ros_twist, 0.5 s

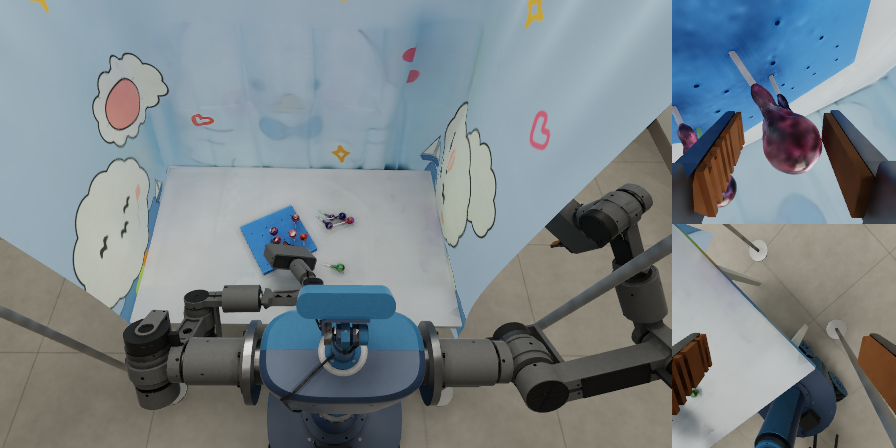R 300 -494 382, 30 1 -95, -67 -71 -22, 68. L 427 189 70, 71 42 -56, -14 87 47, 36. Camera -174 26 1229, 50 -2 -86, 0 -100 2

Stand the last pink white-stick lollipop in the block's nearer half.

right_twist: {linear: {x: 0.000, y: 0.000, z: 0.000}, angular: {x: 0.00, y: 0.00, z: 0.00}}
right_gripper: {position: 0.068}
left_twist: {linear: {x: 0.000, y: 0.000, z: 0.073}, angular: {x: 0.00, y: 0.00, z: 0.00}}
left_gripper: {position: 0.036}
